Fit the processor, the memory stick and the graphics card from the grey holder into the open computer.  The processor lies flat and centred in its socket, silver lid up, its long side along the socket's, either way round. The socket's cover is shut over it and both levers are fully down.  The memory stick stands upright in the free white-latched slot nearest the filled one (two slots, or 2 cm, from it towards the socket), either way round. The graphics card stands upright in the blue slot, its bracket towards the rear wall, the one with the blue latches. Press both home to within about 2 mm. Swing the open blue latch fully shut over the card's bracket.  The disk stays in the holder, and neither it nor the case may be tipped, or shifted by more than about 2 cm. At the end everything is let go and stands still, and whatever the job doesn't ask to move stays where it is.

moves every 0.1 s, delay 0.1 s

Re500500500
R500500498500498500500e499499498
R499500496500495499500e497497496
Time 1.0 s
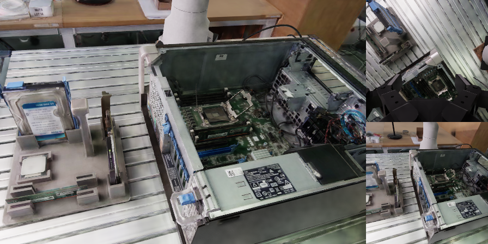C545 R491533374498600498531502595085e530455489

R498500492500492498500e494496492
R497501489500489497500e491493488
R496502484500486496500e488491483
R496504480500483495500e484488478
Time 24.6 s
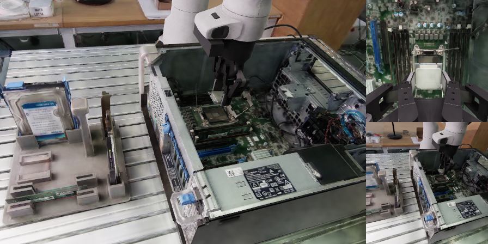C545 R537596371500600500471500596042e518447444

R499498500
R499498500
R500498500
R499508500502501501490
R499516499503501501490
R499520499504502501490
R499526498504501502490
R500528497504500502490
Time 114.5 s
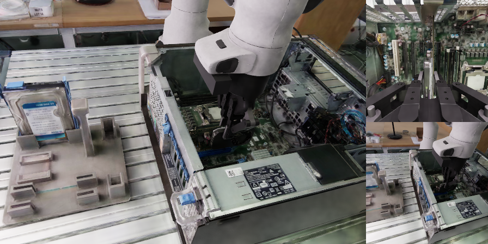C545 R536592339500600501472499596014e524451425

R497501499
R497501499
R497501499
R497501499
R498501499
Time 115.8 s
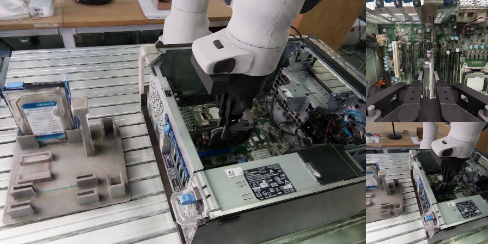C545 R535592339500600501471499596014e524452425

R500507499
R500508499
R500507498
R501507497
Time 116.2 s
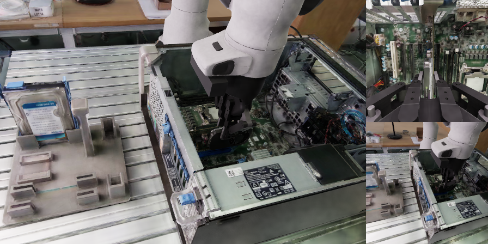C545 R535593340500600501471499596014e524452424

R501507497
R501506497
R501506497
R501506497
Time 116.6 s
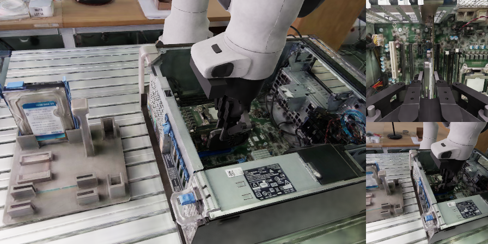C545 R535594340500600502471499596014e524452424

R501506497
R501505497
R501505497
R502504496
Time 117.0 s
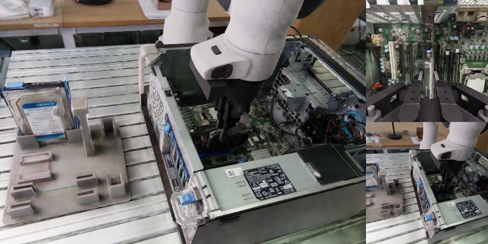C545 R535595340500600502471499596014e525452423

R502505496
R502505496
R502505497
R502505497
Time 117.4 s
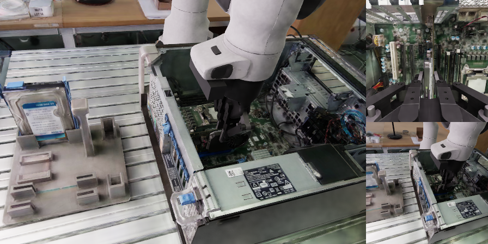C545 R535595339500600501471499596014e525452423

R502505496
R502506496
R502506496
R502504497
R502502498
R502499498
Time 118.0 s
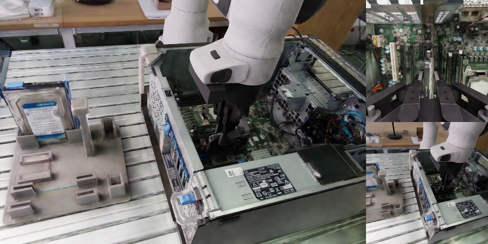C545 R535597339500600500471500596014e525453421

R502498498
R502498498
R502498499
R502498499
R502498499
R502498499
R502498499
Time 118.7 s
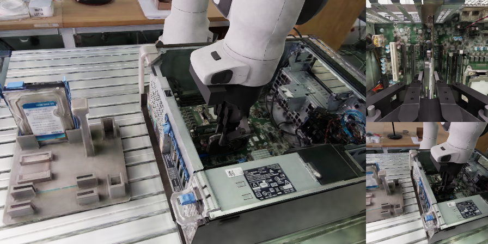C545 R535597339500600501471499596014e525453421

R501498499
R501498499
R501499499
R501499499
R501499499
R501499499
R501499499
R501499499
R501499499
R501499499
R501499499
R501500500
R500502500
R500503501
R500505502
R500507503
R499508504
R499508504
R499508504
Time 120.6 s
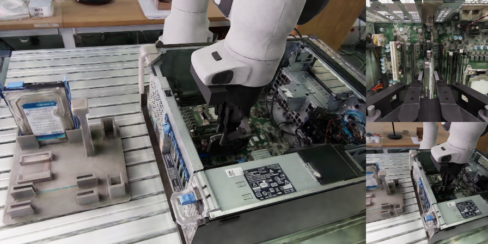C545 R535597339500600501471499596014e526453421

R498508503
R498508503
R498508503
R498507503
R498508503
R498507503
R498507503
R498507503
R498506503499500501520
R499504503499500501520
R499502503499500501520
R498501505500501501512
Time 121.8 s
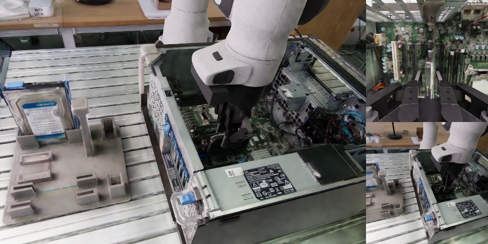C545 R536597338500600499471501596028e526453421

R495501508
R493501508
R492501508
R492501509
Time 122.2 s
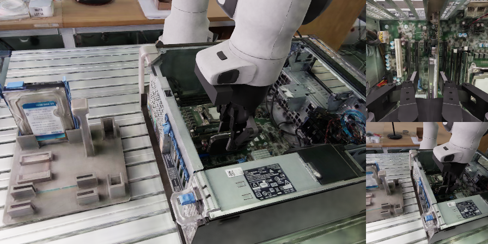C545 R537596337500600498470502596034e526453421

R492499509
R492497509
R492493509
R492489509
R491483509
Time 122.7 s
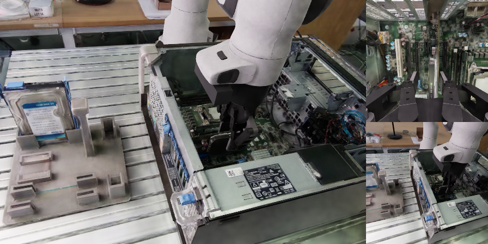C545 R537596337500600498471502596034e526453421

R491478510
R486459508
R481442506
R472430503503500499466
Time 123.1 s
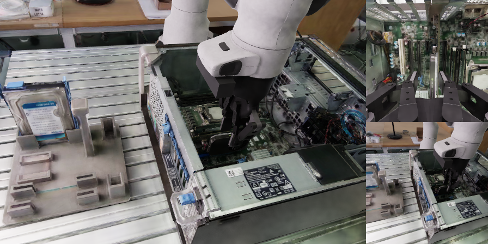C545 R537590336501600499472501596034e524452425

R464425502503500496466
R451434500505499491466
R440446498506498487482
R438468497506498485500
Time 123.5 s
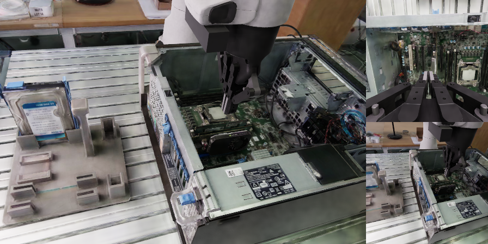C545 R530570334507600501473501596002e518448436

R440487495506498486500
R452500497506498489500
R456509495506498490500
R458514493507497490499
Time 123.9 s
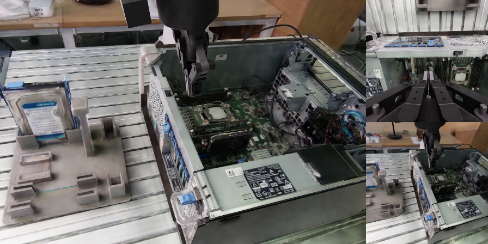C545 R514562331521598503473503596001e514448436

R460515492507497490499
R465522494506498492499
R473526497505498495499
R482527500504498496499
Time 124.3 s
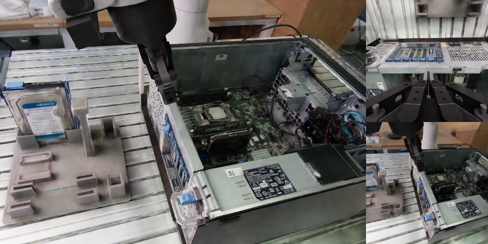C545 R504565328530595506473502596001e514450428

R489521504504498497499
R492518505503498498499
R492514505502498498499
R493513506
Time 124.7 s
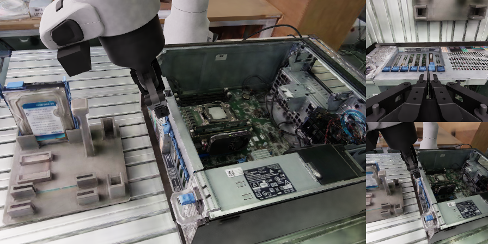C545 R503571327531595509473500596001e515453422

R493514505
R492515505
R492516505
R493516506
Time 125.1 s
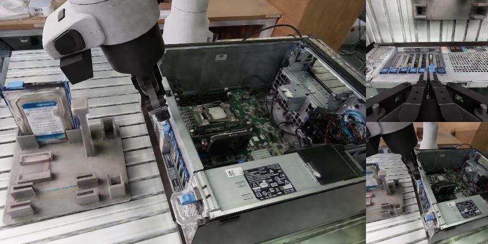C545 R503573327532594509472500596001e515453420

R493513506
R493510506
R493508506
R493507506
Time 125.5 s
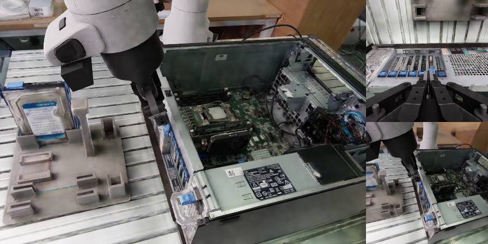C545 R503575327532594510472499596001e516454419

R493506506
R494506506
R495505505
R498503504
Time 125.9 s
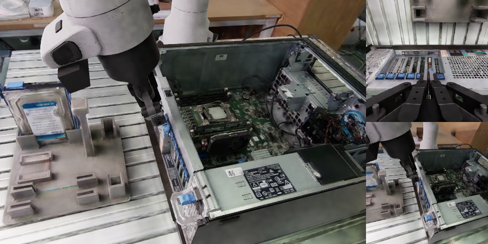C545 R502576328532594510471500596001e515454418

R501501502
R502499501
R502498500
R501498500
